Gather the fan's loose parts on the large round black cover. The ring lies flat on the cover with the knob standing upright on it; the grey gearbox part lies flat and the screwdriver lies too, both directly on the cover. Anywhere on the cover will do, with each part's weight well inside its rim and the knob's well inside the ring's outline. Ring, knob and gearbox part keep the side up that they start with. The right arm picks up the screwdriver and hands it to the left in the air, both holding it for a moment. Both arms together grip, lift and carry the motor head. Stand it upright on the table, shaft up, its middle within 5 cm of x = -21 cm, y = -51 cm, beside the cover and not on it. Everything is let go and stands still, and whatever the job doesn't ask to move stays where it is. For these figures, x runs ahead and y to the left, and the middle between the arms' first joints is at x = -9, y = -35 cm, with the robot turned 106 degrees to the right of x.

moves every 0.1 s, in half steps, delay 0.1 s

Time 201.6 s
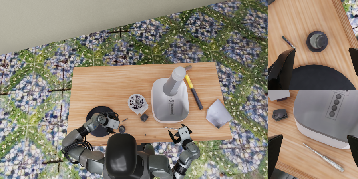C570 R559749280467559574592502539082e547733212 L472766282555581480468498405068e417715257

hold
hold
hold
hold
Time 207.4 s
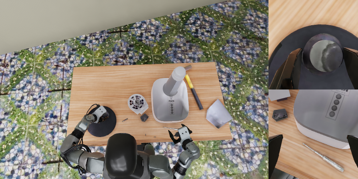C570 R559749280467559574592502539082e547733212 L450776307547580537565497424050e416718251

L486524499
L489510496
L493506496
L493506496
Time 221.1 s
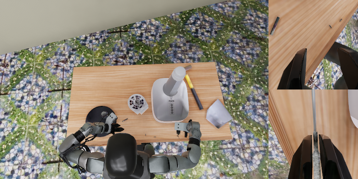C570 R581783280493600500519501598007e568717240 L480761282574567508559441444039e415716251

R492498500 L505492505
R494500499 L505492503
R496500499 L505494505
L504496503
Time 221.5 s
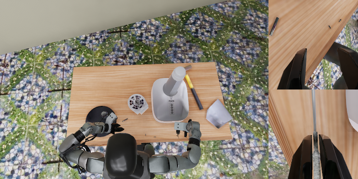C570 R580782280492600500519501598007e568717240 L480760282575566508558441444039e415716251

hold
hold
hold
hold
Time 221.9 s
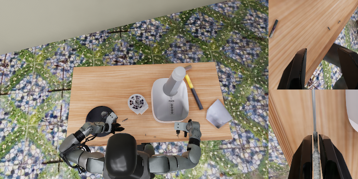C570 R580782280491600500519501598007e568717239 L481760283575565508558441444039e415716250

R480494500498506508493 L502500498507494495500
R459486502498512518493 L507500497512490490500
R434476505500520529493 L513496498524484484500
R419470506503524535493 L516492503531482480500
R413466507503524537493 L516490503533480476500
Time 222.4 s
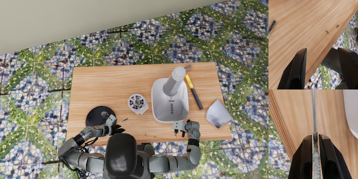C570 R570779279476597500529507595007e568717237 L482761280580556522558440444039e414718243

R411462508504526540493 L517488508535480477500
R412462511504526540493e504494482 L519486506535480477500
R411464508502526539493e504492482 L518488502535480477500
R410464510502526539493 L517490497533480476500
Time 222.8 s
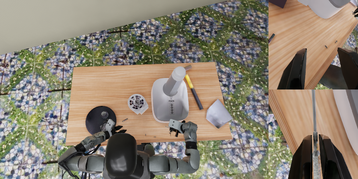C570 R557773280458591505540513591007e568718233 L484759281582541540557442442039e415722235

R406466509502526541493 L515494495533480478500
R409464514502526539493 L515496495531480478500
R411462516502526539493 L516496491531482480500
R411464516500526539493 L515498487531482480500
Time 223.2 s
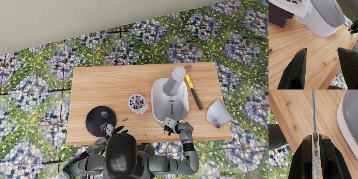C570 R540767282437577515550525583007e566721231 L487758281579517559557445439039e422730225

R411462516500526539493 L516498483531482480500
R410464518501526537493 L518500481529482479500
R410462522503526537493 L518500481526484481500
R409462524503524537493 L516502481522488484500
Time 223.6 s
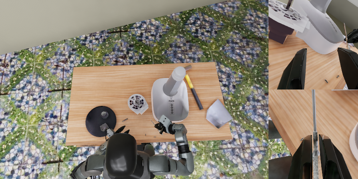C570 R526762285426563525555535575007e562726230 L488757281572498569559448438039e429735219

R411462525501524537493 L514502480515492487500
R411462525501524537493 L514502482507498493500
R411464525501524537493 L514502482
R412464523501522537493 L513502484
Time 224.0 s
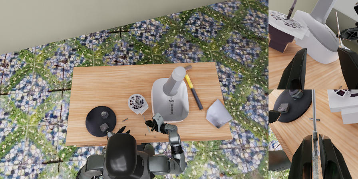C570 R511755290419545537557548566007e553734231 L488757280568489573560451437039e435738217

R412464523501522535493 L513502484
R427470518500518529493 L513502484
R440474512501512523493 L513502484
R462484505502504511493 L510500490
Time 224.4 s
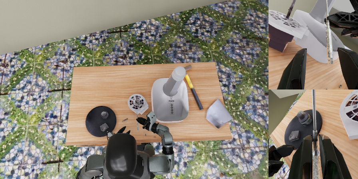C570 R500751295418531548556559558007e543740231 L489758279569490572559450437039e435738217

R476488499503500507493 L506500493
R485492495 L503500496
R487492495
R487492495
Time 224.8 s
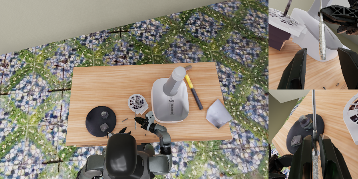C570 R498750295418530549556559558007e541741231 L490758278569490572558450436039e435738217

R487492495
R489492496
R494496499
hold
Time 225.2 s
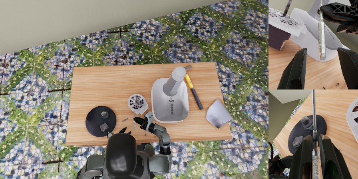C570 R497749295417528549555559559007e540741231 L490758278569490572558450436039e435738217

hold
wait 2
L516498513
L531494527
L543494537
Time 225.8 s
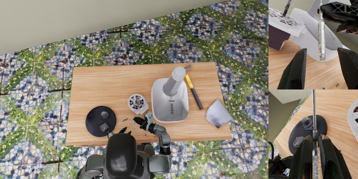C570 R497749295417528548555559559007e540741231 L492757280569489572558449437039e436739218

L547494540
L540500535
L531504529
L515506515
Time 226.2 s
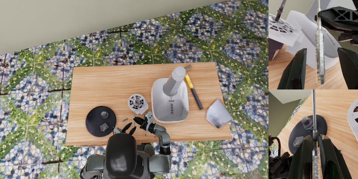C570 R497749295417528548555559559007e540741231 L499756287569489572558449436039e440742222

L507504507
L502502502498502500462
L500502502500502500461
L500500502500500500476
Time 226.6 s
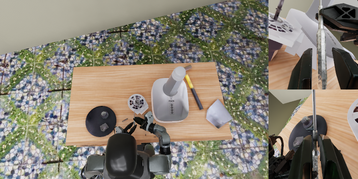C570 R497749295417528548554560559007e540741231 L500757287569491572559449437012e441743224

L502498500500502498489
L502498500500502500489
L502498500500500500489
hold
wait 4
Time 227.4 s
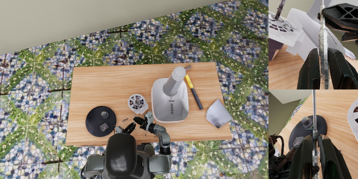C570 R497749295417528549554559559007e540741231 L500756288569491572559449437012e440743224

hold
R500500498500500500531
R500500498500500500531
R500500498500500500524
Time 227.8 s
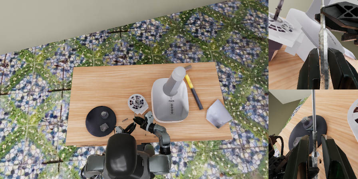C570 R497749295417528549555559559032e540741231 L500756287570490571558449436012e441743224

R500500500500500500505 L495504503
L496504501
L496504501
L498504502
hold
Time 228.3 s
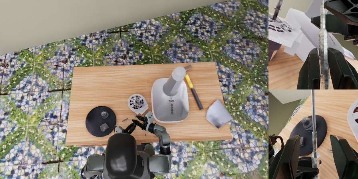C570 R497749295417528549555559559037e540741231 L500756287570490571558449436012e441743224

hold
R527486495502500498500
R555470493507500495500
R562478515520504490500 L477502501494500507490
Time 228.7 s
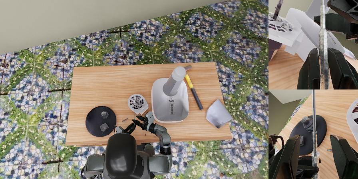C570 R501748294417528549555558560037e542740231 L500756287570491571558449436012e439742224

R552496537533506486500 L454506503489498516490
R537518557540508482500 L431504508483496525490
R532530562541508478500 L420504510479494530490
R526534562543508478500 L414504511477494532490
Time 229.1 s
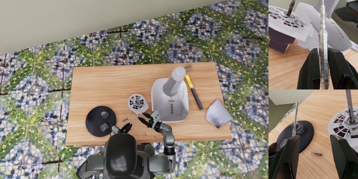C570 R508749302422523558562537569037e545739231 L488759288568510573568454443012e429736223

R524534564545508479500 L414504513477494532490
R522534562543508478500 L414502513477494532490
R522534562544506476500 L411504514477494532490
R519528549535506481500 L412504512477492534490
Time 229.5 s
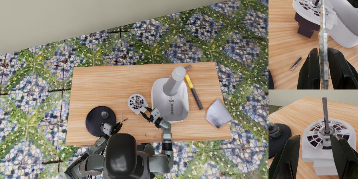C570 R511754312426517566568515572037e543740234 L474760289563532571577460450012e419726225

R515524538528504483500 L411504514477492534490
R510514520517502489500 L411502514479492534490
R506506509507502493500 L411502516479492534490
R504502503 L411502516479492534490
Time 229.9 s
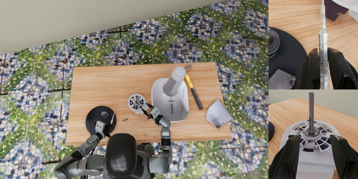C570 R512757316428514568569503572037e541740238 L459763289550555567586471459012e412713228

R504498503 L409502516479494534490
R503498505 L407504516479492534490
R503498505 L402504519481492535490
R503498505 L402510519481492535490
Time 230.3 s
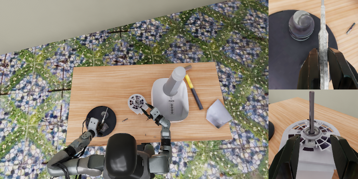C570 R512757316428514568569503573037e541740238 L444765290535574558592484465012e409702233

R504498503 L398516520480492537490
L415542517484494527490
L429566508485496521490
L451582498491498514490
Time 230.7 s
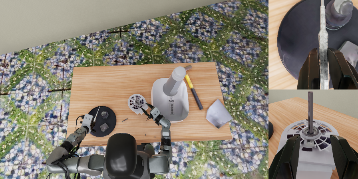C570 R512757316428514568569502572037e541740238 L431773293522583551595494469012e410705236

L460578496493500513490
L472562498498500510490
L477546503500500508490
L480524506500500508490
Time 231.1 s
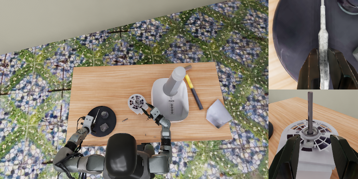C570 R512757316428514568569502572037e541740238 L429784291520585549595495469012e411714236

L484506509503500507490
L485498505
L485498503
L485498503
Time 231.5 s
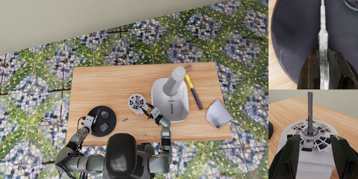C570 R512757316428514568569502572037e541740238 L429785292520584550595496468012e412716236

L485498503
L487498503
L489498504
L493498503
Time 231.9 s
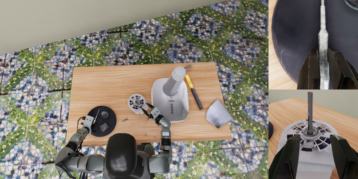C570 R512757316428514568569502572037e541740238 L428785292519585549595497468012e412716236

L495498503
hold
hold
hold
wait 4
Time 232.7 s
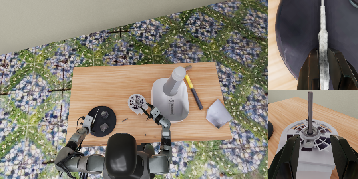C570 R512757316428514568569502572037e541740239 L427785293518585550595498469012e412715236

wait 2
R500500502 L502498500500500498522
R500500502502498500500 L502498500500500498522
L502500500500500498517
hold
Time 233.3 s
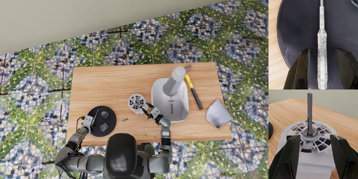C570 R513757317428514568569501572037e541740239 L427785293518585550595498469032e411714236

L502468500
L502436498
L516398503503504496500
L530380512506506491500
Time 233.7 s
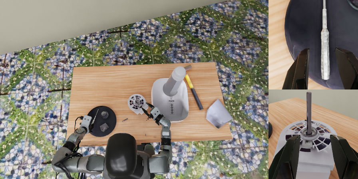C570 R513757317428514568569501572037e541740239 L425776292516586549595500468032e410708236

L567400532516516483500
L599428553526524475500
L613456554528530471500
L599474535522534480500
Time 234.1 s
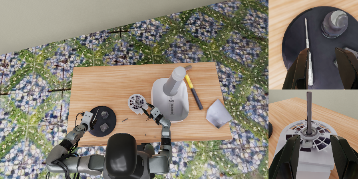C570 R513757317428514568569501572037e541740239 L441760300535574557589493455032e410703238

L594482528518534481500
L594482530520534482500
L594482530520534482505
L590484529520534482505
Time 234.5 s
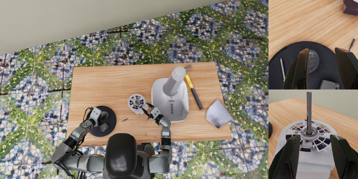C570 R513757317428514568569501572037e541740239 L458755306555560558577490437035e412713242

L590484531522534482500
L591482533522534482500
L591480535524534482500
L593478535524534482500
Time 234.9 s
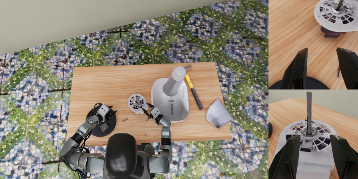C570 R513757317428514568569501572037e541740239 L472752312571546553564491423036e417721249

L591480535524532482500
L591478535524532482500
L574482529519526486500
L559486522517520489500
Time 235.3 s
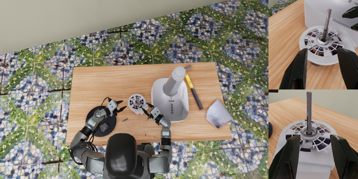C570 R513757317428514568569501572037e541740239 L488748319585529544547496412036e425728257

L533492511509512496500
L520494504507508497500
L508494500
L508492500
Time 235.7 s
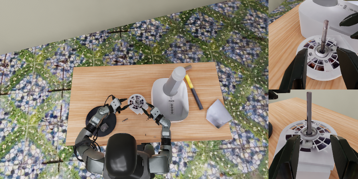C570 R513757317428514568569501572037e541740239 L490748320587527542544497410036e429729260

L511490498
L508492500
L508492500
L506494499
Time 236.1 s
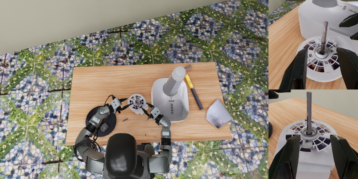C570 R513757317428514568569501572037e541740239 L491747320587526541543498410036e429729260

L502496498
hold
hold
hold
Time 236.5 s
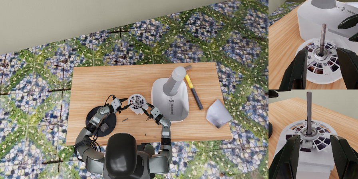C570 R513757317428514568569501572037e541740240 L492747320587526541543498410036e430730261

hold
R479506512 L523508507
R458514524500502502500 L547514512498498500500
R442520533 L561524519
R439524537 L561530521
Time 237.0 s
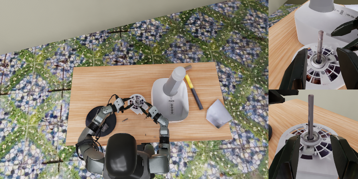C570 R507758320428512569569502572037e539740243 L499748321588524541542497409036e434731263

R450520535 L550528523
R459516528 L539524520
R476512516 L520516514
R487508505 L509510506
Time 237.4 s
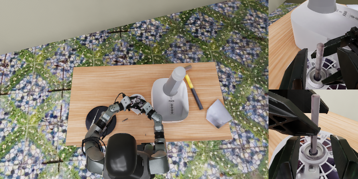C570 R500760326428513569569502572037e535740248 L507751324588525541543497410036e441732266

R494504499498500500462 L500506502500500502464
R494500499500500500462 L502502498500500502464
R494498499500500500476 L504500499500502502477
R496498501500500500488 L505500495500504500491
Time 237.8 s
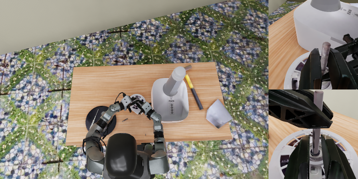C570 R500761326428514568569502572013e535740249 L506752325586527543545498411010e442732267

R496498501500500500488 L505500495500502500491
R496498501500500500488 L505500495500502500491
R498480502 L505482497
R498462502 L505464497
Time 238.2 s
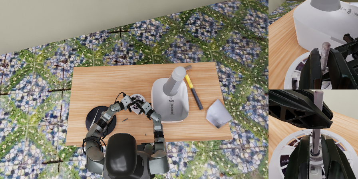C570 R500761326429515568569502572013e535740248 L506752325586528543545498411010e441731267

R496442501 L505442497
R499422506505500503490 L504424501501502494491
R500414510512500502490 L505414505506500491491
R500420510511500504490 L505420505506500491491
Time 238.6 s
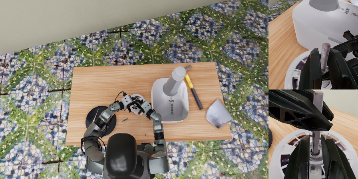C570 R499754325428519567569504572013e536740247 L506745325585532542544498410010e439729268

R501444506509500504490 L505444503504500491491
R501458506509502504490 L507460504504502491491
R500468508509502504490 L507468504504502491491
R500470508511500504490 L505470505506500491491
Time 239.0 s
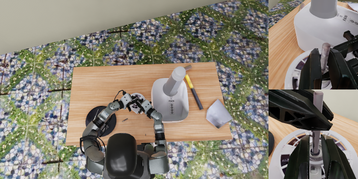C570 R500751325429519567569504572013e536740247 L506742324585532541544497410010e438728269

R500470508511500504490 L505470505506500491491
R500470510511500504490 L505470505506500491491
R500472508509500504490 L505474505504500493491
R499478506507500504490 L504480503503500495491
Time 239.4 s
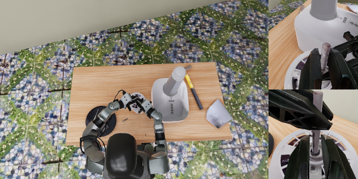C570 R500749325428516568569503572013e536740247 L506740325586529542545498411010e438727269

R499488504 L502488500
R498494502 L502496498
hold
hold
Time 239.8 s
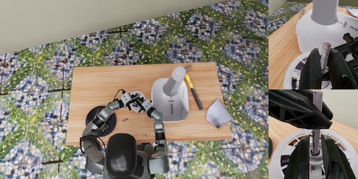C570 R500748326428515568569502572013e537740246 L506739325586528543545498411010e438727269

hold
R499498473 L504500472
R501496447 L505500446
R501496425 L508500420
R500498418 L508502414
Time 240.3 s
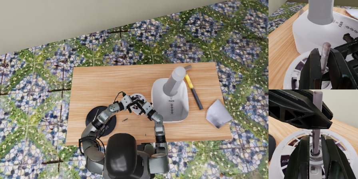C570 R501748317429515568569503572013e537741239 L507738317586528543545498411010e435729266

R500498439 L505500434
R500502439 L505506434
R502510431 L507512428
R502512439 L505514436
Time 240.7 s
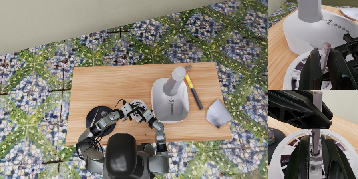C570 R501748307428514568569502572013e538741229 L507739307586527543545498411010e431731260

R502514439 L505518436
R502520433 L504522429
R502524439 L505526436
R500524441 L505526438
